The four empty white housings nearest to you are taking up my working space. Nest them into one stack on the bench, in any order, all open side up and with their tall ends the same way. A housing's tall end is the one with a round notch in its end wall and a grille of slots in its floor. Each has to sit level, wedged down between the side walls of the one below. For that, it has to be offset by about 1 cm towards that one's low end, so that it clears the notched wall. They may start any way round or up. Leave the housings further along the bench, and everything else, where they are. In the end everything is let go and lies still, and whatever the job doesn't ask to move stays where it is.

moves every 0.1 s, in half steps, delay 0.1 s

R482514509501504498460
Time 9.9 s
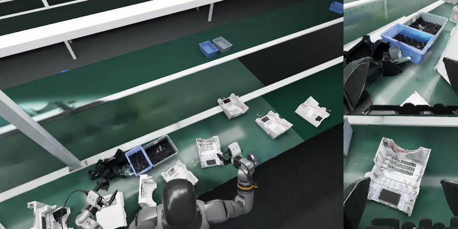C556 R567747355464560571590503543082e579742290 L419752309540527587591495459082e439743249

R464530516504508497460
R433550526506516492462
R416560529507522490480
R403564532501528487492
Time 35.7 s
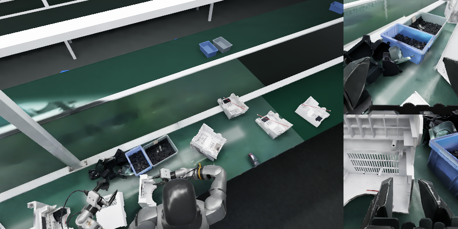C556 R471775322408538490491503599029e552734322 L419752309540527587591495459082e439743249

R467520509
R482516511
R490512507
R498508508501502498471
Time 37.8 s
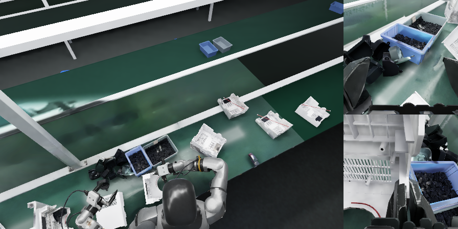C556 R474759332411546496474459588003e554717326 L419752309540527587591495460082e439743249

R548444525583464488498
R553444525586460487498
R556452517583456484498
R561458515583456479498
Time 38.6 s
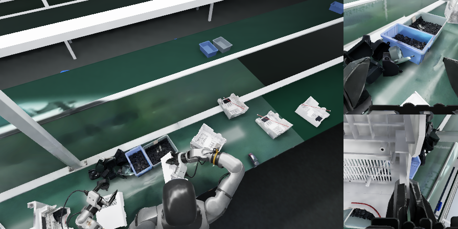C556 R497745343424564509436423499003e567702318 L419752309540527587591495460082e439743249

R575470533570462469498e525486474
R579470539571462467498
R587476550569466462498
R588478557563470459498
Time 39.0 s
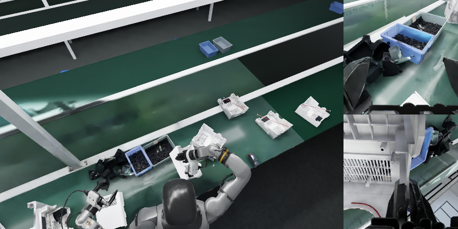C556 R510740349434572519429446455003e571699314 L419752309540527587591495460082e439743249

R593490566556476456498
R599496573552480456498
R607510583549482452498
R614518591546484449498
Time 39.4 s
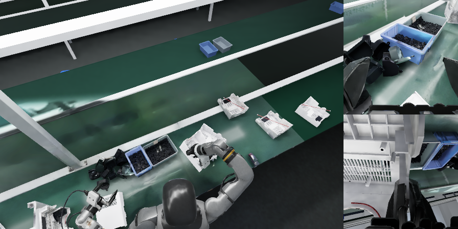C556 R525739360449580532429481432003e572698312 L419752309540527587591495460082e439743249

R614530586537484449498
R611536583531484453498
R586538562520484463498
R564532548511486472498
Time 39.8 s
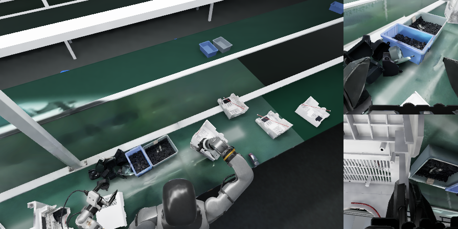C556 R541746372466585540436511424003e572699312 L419752309540527587591495460082e439743249

R536516528507492486498
R522502519506498492498
R512490512506500496498
R510488511506502496498
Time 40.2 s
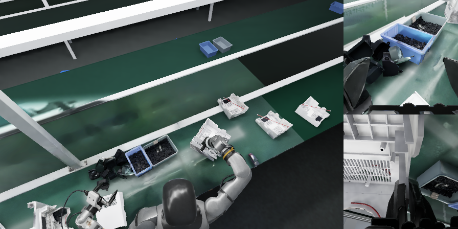C556 R544749374469587539440514421003e571700314 L419752309540527587591495460082e439743249

R508488511505502498498
R507488512507502499498
R507490510
R504492506
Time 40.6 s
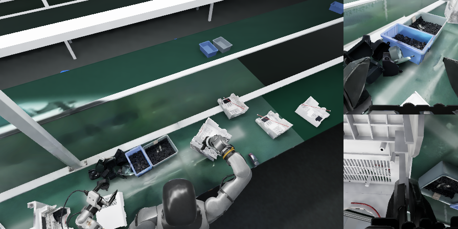C556 R544748375470586541440516421003e571700314 L419752309540527587591495460082e439743249

R505496503
hold
hold
hold
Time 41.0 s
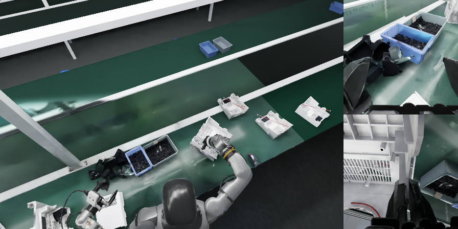C556 R545747376470586542440517422003e571699313 L419752309540527587591495460082e439743249

hold
R501492503503510493498
R503482508508518484498
R498504504502514481498
R494530499494502484498
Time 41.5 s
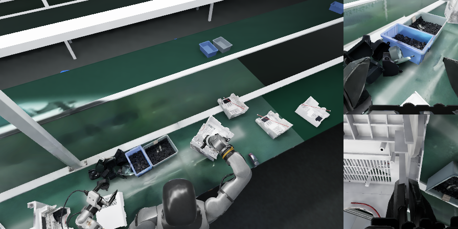C556 R546746377480586547436525427003e570698314 L419752309540527587591495460082e439743249

R497530496493498492498e483496512
R505518498495500496498e491492505
R505508498
R501508498
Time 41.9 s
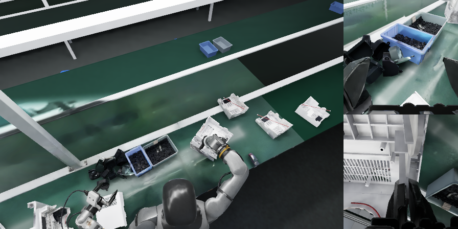C556 R545749377483588544438525426003e568698316 L419752309540527587591495460082e439743249

hold
hold
hold
hold
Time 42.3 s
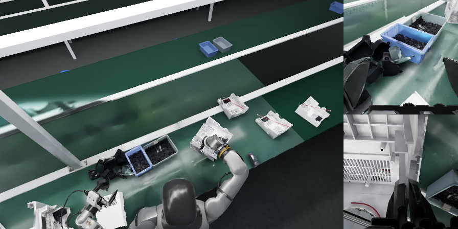C556 R545749377483588544438525426003e568698316 L419752309540527587591495460082e439743249

hold
R501506498
R503512499
R501516498503498499498
R502520496
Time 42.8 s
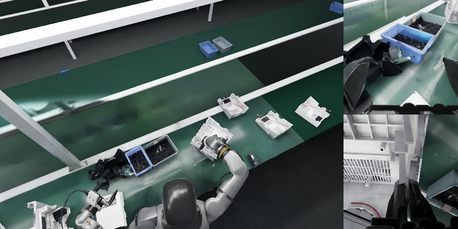C556 R546751377483588545438526426003e568698316 L419752309540527587591495460082e439743249

R499520497e498492499
R503516499e494488499
R504518495
R504522495
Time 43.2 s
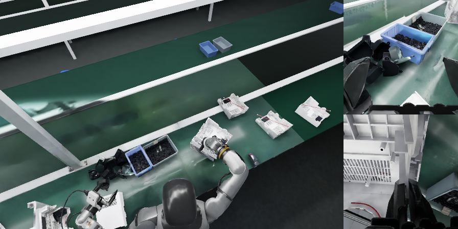C556 R546753377483587545438526426003e568697316 L419752309540527587591495460082e439743249

R502516496
R495512491
R491508487
R488506483
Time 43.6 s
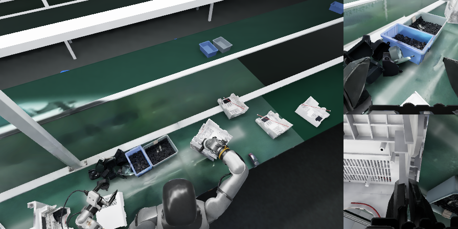C556 R545755376483587546438527426003e568697316 L419752309540527587591495460082e439743249

R491504482e498486495
R493502486e498486495
R496504489491498505498
R500510491481498507498
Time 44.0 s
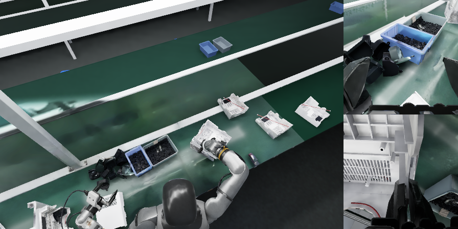C556 R544755375483587546438527426003e567696316 L419752309540527587591495460082e439743249

R500508496477498507498
R503508499477498502498
R501510498478500496498
R503516495476500489498
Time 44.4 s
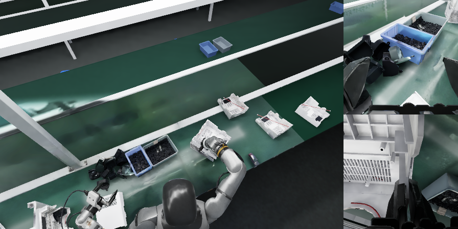C556 R544755377481591538438519424003e564696318 L419752309540527587591495460082e439743249

R502522492479500492498e465496519
R502528490484498497498e474500512
R500500500500500500498
R500500500
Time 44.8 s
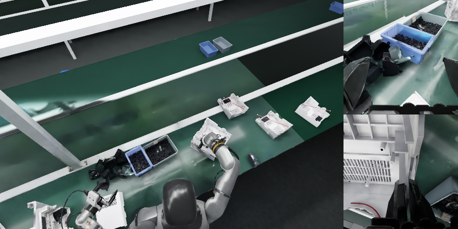C556 R545754379485592535439520423003e559695320 L419752309540527587591495460082e439743249

R497504496
R505508498
R504508495
R504508495
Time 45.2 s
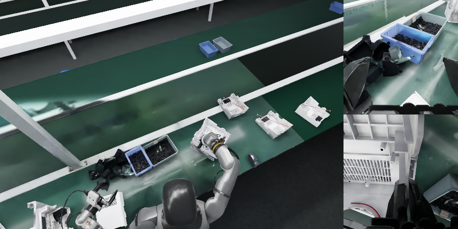C556 R543754379484592535440519423003e559694320 L419752309540527587591495460082e439743249

R504508495
R504496495
R504484495
R514474493507504503498
R526472492519508507498
R516480494517506506498
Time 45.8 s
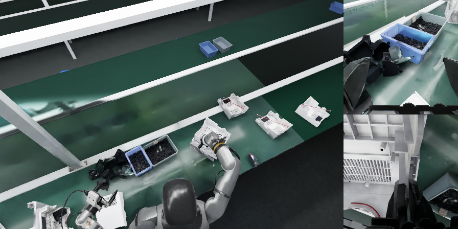C556 R547751378484591539437521425003e561693318 L419752309540527587591495460082e439743249

R495490496509500504498
R488492501
R492492503
R496490505
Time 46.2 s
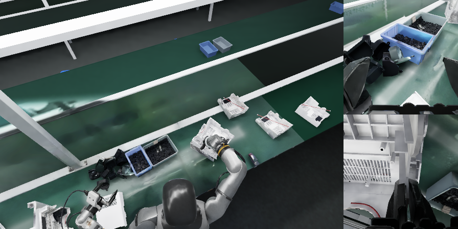C556 R547751376483590541437522426003e564692316 L419752309540527587591495460082e439743249

R496492505
R496494503
R499496502
hold
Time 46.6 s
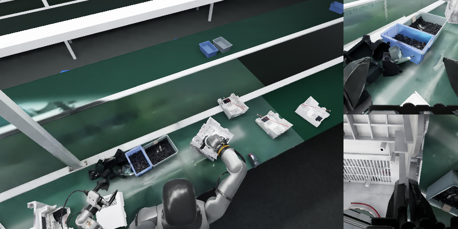C556 R546750377482589542437522426003e564692316 L419752309540527587591495460082e439743249

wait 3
R501506498
R500512496
R500516496501500498498
R501520494
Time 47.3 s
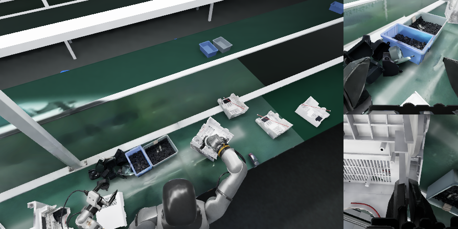C556 R546750377482589543437523426003e565692316 L419752309540527587591495460082e439743249

R501522494501500498498
R501522494
R500518496
R500516496
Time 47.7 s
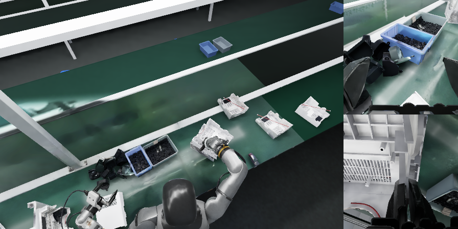C556 R546753376483588544437524426003e565693316 L419752309540527587591495460082e439743249

R500518496
R500518496
R497514492
R493508488
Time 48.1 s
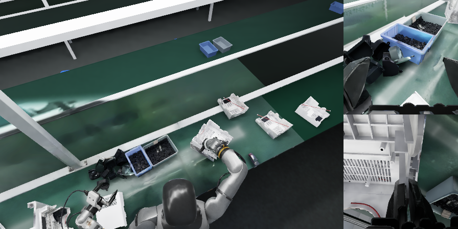C556 R546755376483588544437525426003e566694316 L419752309540527587591495460082e439743249

R490508484
R490506484
R490504484
R491504487492500503498
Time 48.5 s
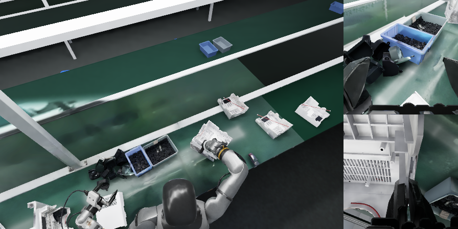C556 R545755374484588545437526427003e566694316 L419752309540527587591495460082e439743249

R493506490484498506498
R497508496478498505498
R500510500476498504498
R504512500476500495498
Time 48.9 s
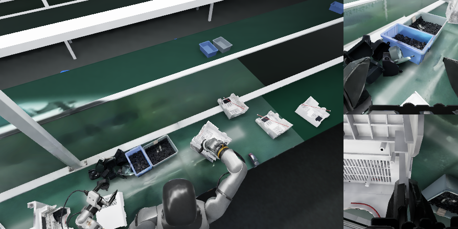C556 R544755375480590538437518425003e564694317 L419752309540527587591495460082e439743249

R505520494475498488498
R500500500500500500498
R500500500500500500498
R495504496
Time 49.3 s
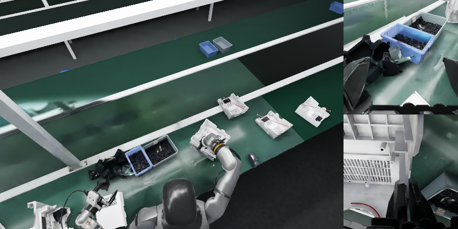C556 R544754375480592534437515424003e560694319 L419752309540527587591495460082e439743249

R496502505
R503502499
hold
hold
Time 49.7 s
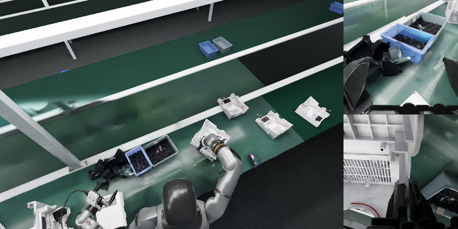C556 R543754376481592534438516423003e561693319 L419752309540527587591495460082e439743249

R501492498
R501480498
R510474502512506499498
R520476505525512498498
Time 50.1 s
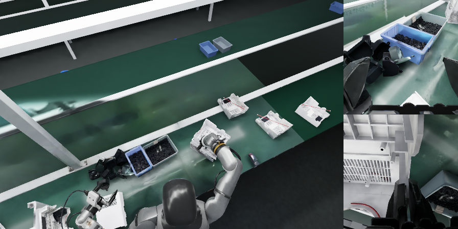C556 R543751376481592536438517423003e561693318 L419752309540527587591495460082e439743249

R515488500520510500498
R497496496508502502498
R494500499
R496498500
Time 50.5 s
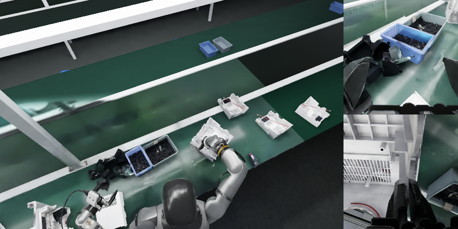C556 R545749376483588544435523428003e564692315 L419752309540527587591495460082e439743249

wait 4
R502504501
R504512500
R504516500
R507522499501502498498
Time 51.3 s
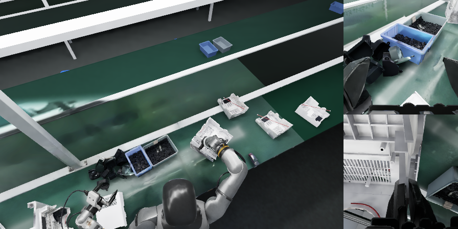C556 R545750376482588544435523428003e565692315 L419752309540527587591495460082e439743249

R507520499
R505516498
R504516497
R502518496
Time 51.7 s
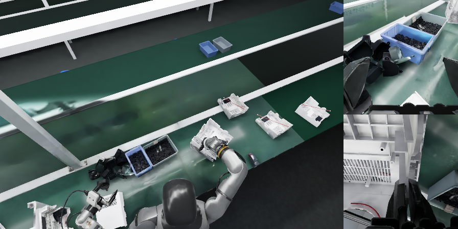C556 R546752376483587546434525429003e565693316 L419752309540527587591495460082e439743249

R502518496
R497512492
R493508488
R490508484
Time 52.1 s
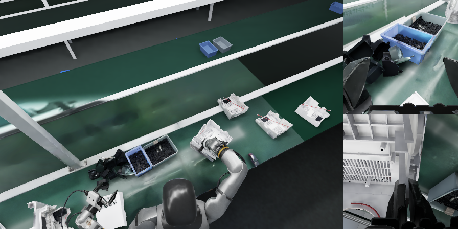C556 R545754375483587546434525429003e565694316 L419752309540527587591495460082e439743249

R492506485
R490502484
R490502484
R493504488491500505498
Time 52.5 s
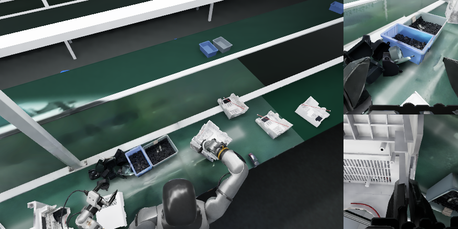C556 R544754374484587547434526429003e566693315 L419752309540527587591495460082e439743249

R496506494483498508498
R499508497476498509498
R503510499475498506498
R504514500475498497498
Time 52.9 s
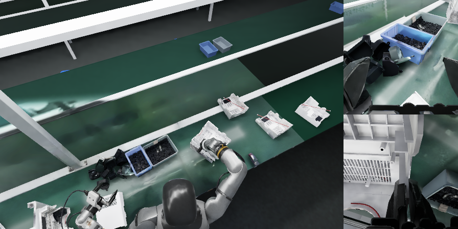C556 R543754374479590538434516427003e563693317 L419752309540527587591495460082e439743249

R504516497476498489498
R509518500485498489498
R511520501489498495498
R511524501493498497498
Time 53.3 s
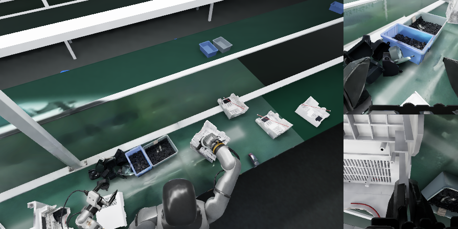C556 R542755375481593531435512425003e559694320 L419752309540527587591495460082e439743249

R514530502495500496498
R516534499495500496498
R500500500500500500498
hold
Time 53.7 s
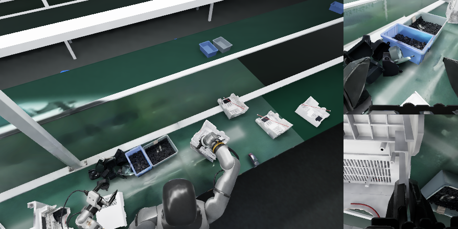C556 R542755376479593530436510424003e559695320 L419752309540527587591495460082e439743249

R501504498
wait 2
R501506494495502497498
R501508487492504494498
R504510482490506493498
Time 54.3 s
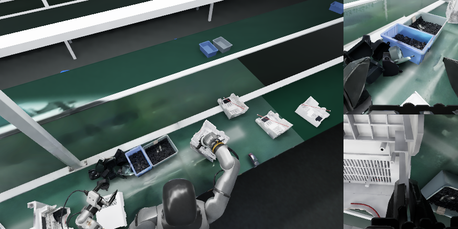C556 R541755376481593530436511424003e558695320 L419752309540527587591495460082e439743249

R506512478488506492498
R505516485490502493498
R508520493493500497498
R510522498495498497498
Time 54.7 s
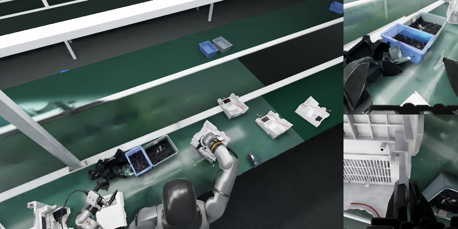C556 R542755375484594529434511425003e558694321 L419752309540527587591495460082e439743249

R509528500495498497498
R512530499495498496498
R500500500500500500498
R500500500
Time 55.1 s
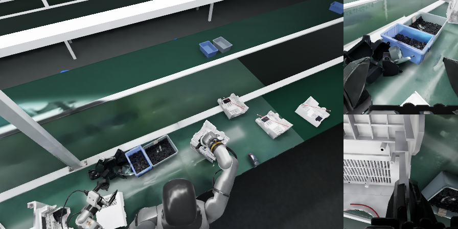C556 R541755376482594528435510425003e557695321 L419752309540527587591495460082e439743249

R496504498
hold
R498504499
R499504497
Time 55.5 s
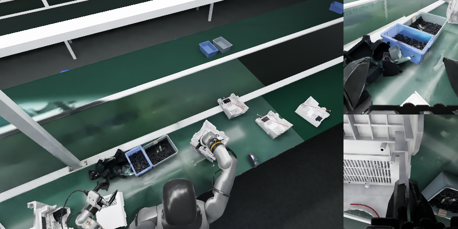C556 R541755376482594528435510425003e557695321 L419752309540527587591495460082e439743249

R499504497499498502520
R499504497499498502520
R502504496498500499514
R506504496
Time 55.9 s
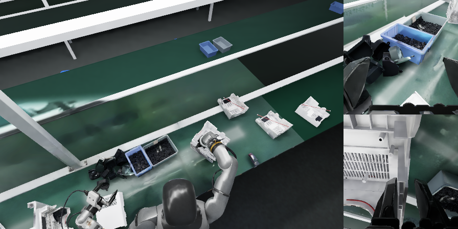C556 R540755376481594529436510424021e557695321 L419752309540527587591495460082e439743249

R505504498
R504502500
hold
hold
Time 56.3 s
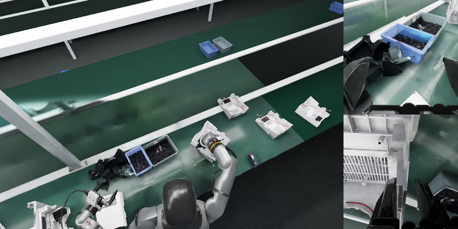C556 R541756376482594528435510424021e557695321 L419752309540527587591495460082e439743249

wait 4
R500500500500500500479
R500500500500500500479
R500500500500500500491
hold
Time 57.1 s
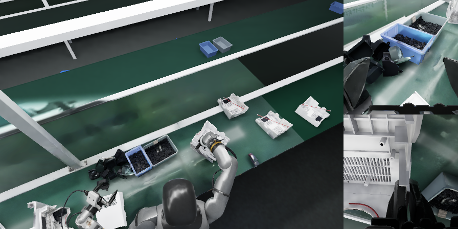C556 R541756376482594528435510425003e557695321 L419752309540527587591495460082e439743249

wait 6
R500500500496500503498
R501500503493500506498
R501500503490500507498
R501504503488500507498
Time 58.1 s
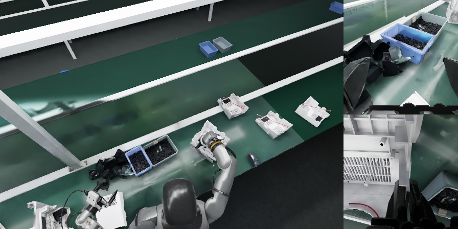C556 R542755377481595526434507425003e556696322 L419752309540527587591495460082e439743249

R500510500491498505498
R502514501
R503518499
R503522499
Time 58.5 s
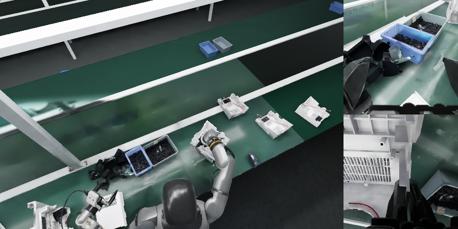C556 R541756377478595522435503424003e555697323 L419752309540527587591495460082e439743249

R500500500500500500498
R500500500
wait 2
R500502500500500500520
R500502500500500500520
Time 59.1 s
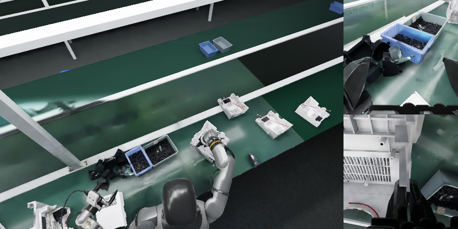C556 R541756377478595522435502424008e555697323 L419752309540527587591495460082e439743249

R502500501500500500514
hold
hold
hold
